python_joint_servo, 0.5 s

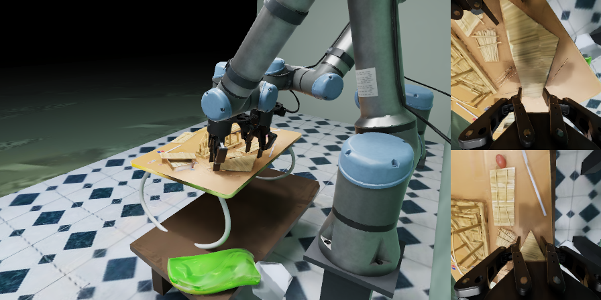R joints -35 -107 -125 -32 84 149, 414 17 31, 15 3 -99, -99 7 -15, 46. L joints -92 -105 -129 -26 92 125, 476 162 24, 16 3 -99, -78 62 -11, 49. Camera -67 852 441, 54 -75 -39, -81 -58 0
right.servo_j([-0.603, -1.864, -2.173, -0.561, 1.459, 2.595])
right.gripper.move(0.046)
left.servo_j([-1.612, -1.840, -2.255, -0.459, 1.599, 2.181])
left.gripper.move(0.049)

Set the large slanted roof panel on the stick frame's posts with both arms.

right.servo_j([-0.603, -1.874, -2.178, -0.546, 1.459, 2.595])
right.gripper.move(0.045)
left.gripper.move(0.008)
